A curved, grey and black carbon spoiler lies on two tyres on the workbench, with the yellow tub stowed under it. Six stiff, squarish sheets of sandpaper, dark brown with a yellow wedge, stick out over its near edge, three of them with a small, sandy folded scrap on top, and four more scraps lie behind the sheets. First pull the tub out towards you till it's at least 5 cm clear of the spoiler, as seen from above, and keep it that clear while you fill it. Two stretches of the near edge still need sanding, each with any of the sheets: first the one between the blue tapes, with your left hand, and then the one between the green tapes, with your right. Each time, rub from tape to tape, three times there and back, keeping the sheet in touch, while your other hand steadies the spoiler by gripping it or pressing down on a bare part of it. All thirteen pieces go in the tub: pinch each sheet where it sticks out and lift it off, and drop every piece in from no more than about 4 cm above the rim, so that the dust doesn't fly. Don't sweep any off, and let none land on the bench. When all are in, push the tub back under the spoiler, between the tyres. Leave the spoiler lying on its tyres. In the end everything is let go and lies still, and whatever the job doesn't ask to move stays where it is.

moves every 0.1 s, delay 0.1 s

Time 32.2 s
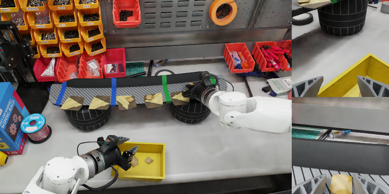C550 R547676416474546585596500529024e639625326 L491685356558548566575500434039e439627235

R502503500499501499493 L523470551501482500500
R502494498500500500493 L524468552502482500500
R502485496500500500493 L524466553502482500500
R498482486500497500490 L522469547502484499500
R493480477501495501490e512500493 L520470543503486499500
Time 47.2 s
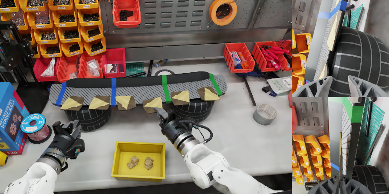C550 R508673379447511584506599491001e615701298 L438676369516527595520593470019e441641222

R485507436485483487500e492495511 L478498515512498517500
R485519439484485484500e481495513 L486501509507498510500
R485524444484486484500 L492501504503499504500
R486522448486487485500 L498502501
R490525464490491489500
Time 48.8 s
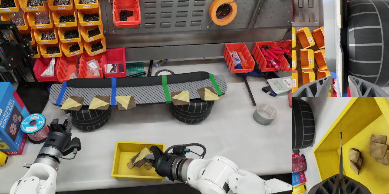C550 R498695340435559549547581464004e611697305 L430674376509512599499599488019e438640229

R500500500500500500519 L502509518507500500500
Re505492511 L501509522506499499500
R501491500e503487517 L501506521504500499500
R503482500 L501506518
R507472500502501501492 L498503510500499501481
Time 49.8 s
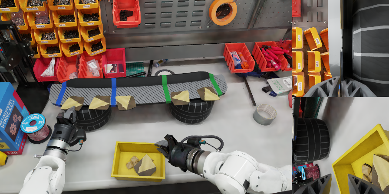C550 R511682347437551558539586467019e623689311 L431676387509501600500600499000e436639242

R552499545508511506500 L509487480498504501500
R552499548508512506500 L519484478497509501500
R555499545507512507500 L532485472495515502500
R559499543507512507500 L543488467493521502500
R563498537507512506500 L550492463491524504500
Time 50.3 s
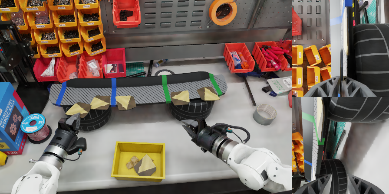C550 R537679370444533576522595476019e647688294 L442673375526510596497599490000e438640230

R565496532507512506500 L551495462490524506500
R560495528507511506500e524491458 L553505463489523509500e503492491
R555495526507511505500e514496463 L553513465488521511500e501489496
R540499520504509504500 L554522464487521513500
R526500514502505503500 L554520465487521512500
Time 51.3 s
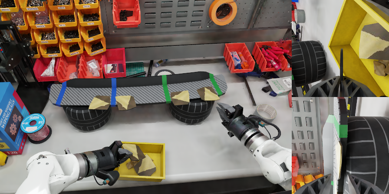C550 R569675387458514590506599487019e661683273 L489688342568557546452582468000e439637228

L505523498
L500514499
L500505499
hold
hold
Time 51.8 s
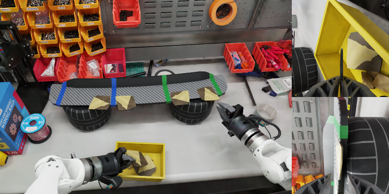C550 R569675387459514590505599487019e661683273 L491695340568559544450581469000e438637229

R497502505504500501500 L500500500500499500526
R495503511507500503500 L500500500500499500526
R492507517506500504500 L500500500500500500519
R490505521506500503500
R490503520504500502500 L498492499
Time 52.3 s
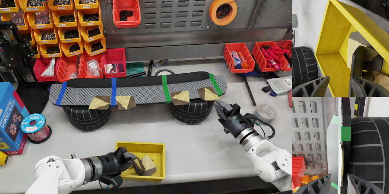C550 R566676393458503591501600497019e657688274 L491695341568558544451581469025e438637229

R491502518 L498483498
R495499510500500500482 L494471504502498499493
R498499503500500500482 L492465508503496498493
R499500500500500500493 L488472525508491494495
L484482540512486491500
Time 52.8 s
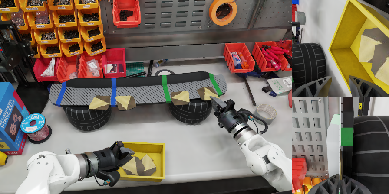C550 R564676398459502591500600498001e654690278 L489682345568553551457585470019e439637228

R500495493 L480490552514480487500
R500489487 L480489560516477485500
R495484475498497498500 L482492554514480486500
R489484467496493497500 L485495546512483488500
R479485462494488496500e512489497 L489497532508488492500
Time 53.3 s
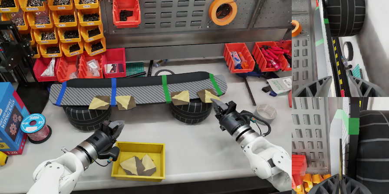C550 R562672389455506589503600494001e656688278 L478675373552519583488598485019e437638233

R471489461492485494500e507491504 L495500519504493494500
R462492468491485494500 L497500509502497497500
R455493474492485493500 L499502503
R443501470492488492500
R436506465493491492500
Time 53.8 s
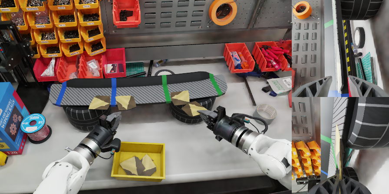C550 R546672375439526575517597480001e654686286 L477675377547514587493599488019e436639238

R433509453492490492500
R439511449492491492500
R448511446493491492500e449505535
R454513443492491492500e451499531
R453515455492492492500
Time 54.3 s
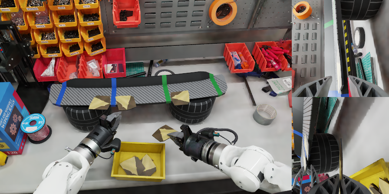C550 R518679352435547560535588469001e632690307 L477675377547514587493599488019e436639238

R449516467493492492500
R462522480495495494500
R475525488497497496500e484496507
R489526494498499498500e501499501
R497523498
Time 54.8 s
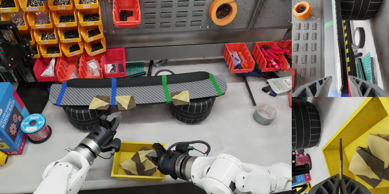C550 R499690339435558549546581464001e615688315 L477675377547514587493599488019e436639238

R501515499
R501507499
hold
hold
R500500501501500500526 L503500505503500498500
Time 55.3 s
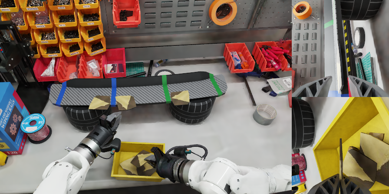C550 R499694339436559549546581464001e616689314 L477675377547514587493599488019e436639239

R500500501500500500526 L506501510507500496500
R500500499500500500519 L509506516507500496500
L510508520506499497500
R501492499e499491509 L510505519503500499500
R502485498e498486514 L509504516
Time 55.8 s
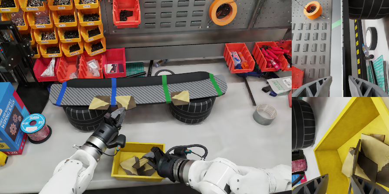C550 R499694339436559549546581464026e616688314 L481676384548502588499600499019e436640247

R505472502502501501500 L503500510500499500481
R507466505502502501500 L500499504500499500481
R510471520506505505500 L499499501500500500493
R513481534509509508500
R520493547510513509500 L500495494
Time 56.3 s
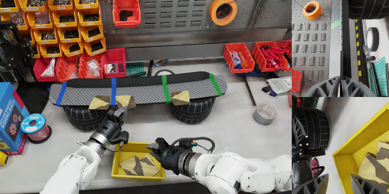C550 R503682344436553556541585466026e617684318 L483676388548501588499600499000e436641251

R523494555512515510500 L500490487
R526497560513517511500 L503486476497504502500
R526498560513517511500e508530464 L506485469495509503500
R524500553511515509500e498531463 L508489456491514507500
R521502547508513509500 L511498446487519512500
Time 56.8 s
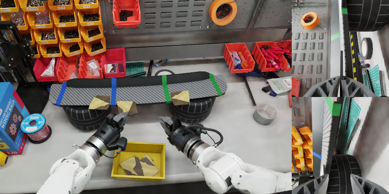C550 R514677372447524581516597481026e626692308 L485674376556511582495599491000e436639241

R515500533506509506500 L510508443486519516500
R510502522503507503500e491513484 L510517444485517519500
R504500509501503502500e489512485 L510521447486515518500
R502502503 L511517451488514516500e503490489
L507521466491510511500e501491496
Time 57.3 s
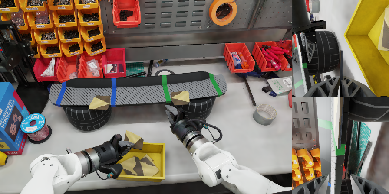C550 R520677385456514588507599487026e623699298 L491684345569552551458585470000e438637228

L505526479494507507500
Re494505493 L502526490497503503500
Re493506492 L502523496
L501513499
L500504500
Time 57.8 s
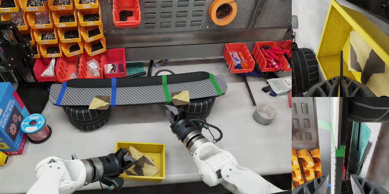C550 R520677385456514588506599487026e622701296 L492695339568559544451581468000e439636228

hold
hold
hold
hold
hold
hold
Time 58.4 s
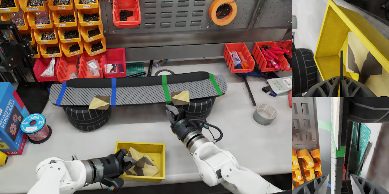C550 R520677385456514589506599487026e621701296 L492695339568559544451581468000e438636228

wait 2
R496500506504500502500 L500500500500500500526
R493501512508500504500 L500500500500500500526
R491508519508500504500 L500500500500500500519
R489509523507500503500
R490506523504501501500 L499492499
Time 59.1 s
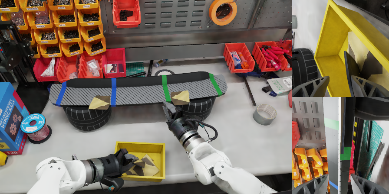C550 R516677391455500589500600500026e619702294 L492695339568559544451581468025e439636228

R491504520e484501504 L498483498
R495499511500500500481e490501502 L493473501502498500492
R500500504500500501481 L489467504503495500492
R501499501500500500490 L481475515506487498495
R501500501500500500495 L476485526510480496500
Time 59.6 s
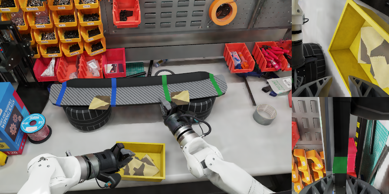C550 R514678396455500589500600500013e615703295 L489684341566556550454583468019e440635225

R501500501500501500495 L467493535513472493500
R501500501500501500495 L462492542515466491500e507493486
L460493544515464491500e502493497
L462496543515464491500
L470497537513470491500
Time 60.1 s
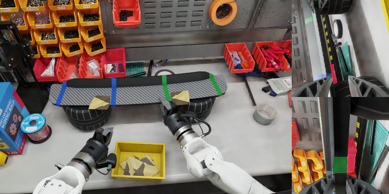C550 R514678396455500589500600500013e615703295 L468677364529529591484595474019e442634220

L478500530510476493500
L485500520507484496500
L494500512504491497500
L497500505502496498500
hold
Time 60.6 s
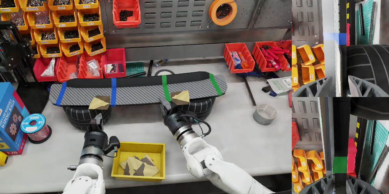C550 R514678396455500589500600500013e614703295 L458675376499514599500599486019e438637231

hold
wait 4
L500501506504500500500
L500502511509500500500
L499507518509500500500
L498510523509500501500
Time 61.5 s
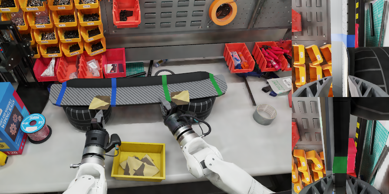C550 R514678396455500589500600500013e614703295 L459674379499504600500600496019e437638236

L498507523505499501500
L498508519
L498502511500500500482
L499499504500500500482
L499499500500500500493
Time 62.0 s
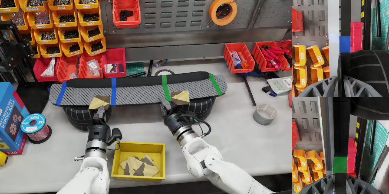C550 R514678396455500589500600500013e614703295 L458676388499498600500600502004e436641247

hold
L504497498
L508493496
L522493497
L532495499
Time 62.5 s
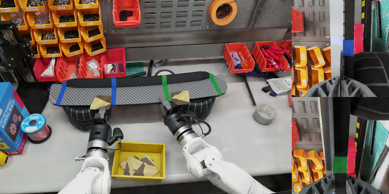C550 R514678396455500589500600500013e614703295 L460675387498499600500600501000e436641247

L534500501
L526503501
L515506500
L510509499
L504507499
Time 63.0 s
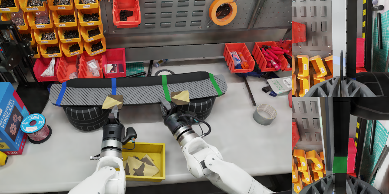C550 R514678396455500589500600500013e614703295 L472675387499498600500600502000e436642252

L502504500
hold
hold
L494499500499499518500
L489496499499499537500
L466499498499499525500
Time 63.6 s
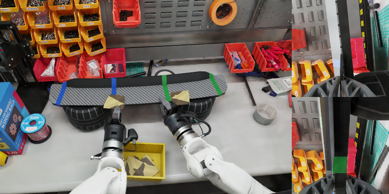C550 R514678396455500589500600500013e614703295 L473675387500497600481598503000e436642252

L445503497499498506500
L426504497499497501500
L421503498
L414503499499497501500
L415502499
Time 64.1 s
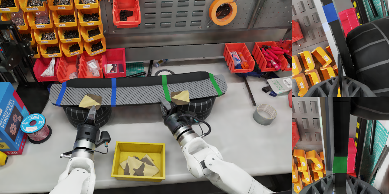C550 R514678396455500589500600500013e614703295 L446675387502498600469595503001e436640244

L422502499500497501500
L429502499500497501500
L450506504499499482500
L462509507499499464500
L493503501500500463500
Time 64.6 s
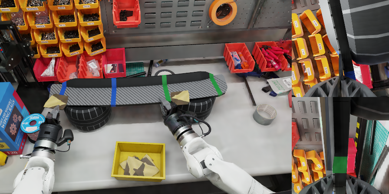C550 R514678396455500589500600500013e614703295 L414676388499498600487599502000e436640245

L516496494500501467500
L542497494500502481500
L557500498500501495500
L574502500
L580503498
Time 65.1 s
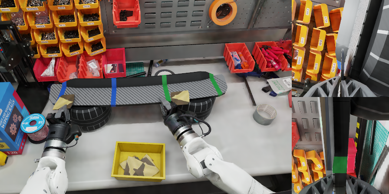C550 R514678396455500589500600500013e614703295 L427674387497498600523597503000e436640243

L582503498
L582503499
L576502501499503499500
L568502501499503499500
L549505501499501513500e501516517
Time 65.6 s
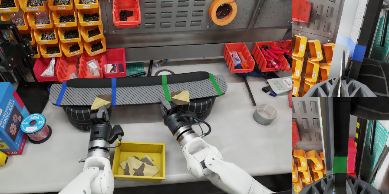C550 R514678396455500589500600500013e614703295 L463675387498498600523597503000e436641248

L537508500499501527500e502517514
L505504499499499536500
L486497499499500540500
L459499498499498524500
L441503497499497507500
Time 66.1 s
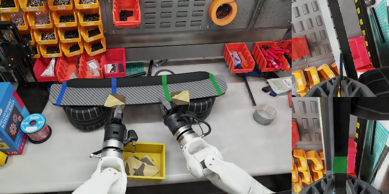C550 R514678396455500589500600500013e614703295 L471674387501497600472596503000e436644250

L428504497
L420503498
L414503499
L416502499
L422502499
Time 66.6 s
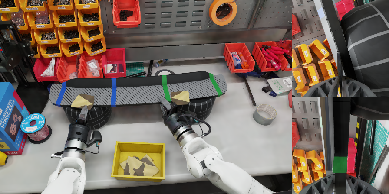C550 R514678396455500589500600500013e614703295 L435675387501497600469595503001e436640244

L429502499
L449505504500499482500
L461508507500499464500
L493503501500500463500
L515496494500501467500
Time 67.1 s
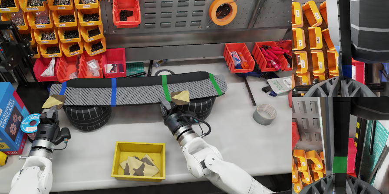C550 R514678396455500589500600500013e614703295 L412676388498498600508600503000e436641246

L542497494500502481500
L557501497499501495500
L573503499
L580503499
L583503499
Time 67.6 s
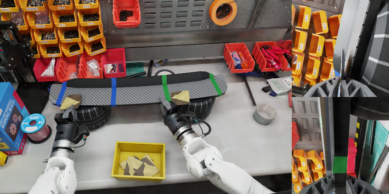C550 R514678396455500589500600500013e614703295 L434675387496498600523597503000e436640243

L583502500
L576502501500503499500
L568502501
L549505500499501513500e502519515
L537508500499501527500e502519511
